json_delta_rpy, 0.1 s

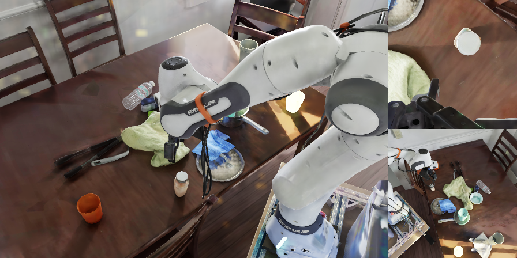R 403 -14 235, 0 1 -100, -17 99 1, 88. Camera 63 586 1060, 29 -63 -72, -90 -43 1

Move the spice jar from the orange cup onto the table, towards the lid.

{"arm": {"position": {"x": 0.0, "y": 0.1, "z": -0.4}, "grip": 1.00}}
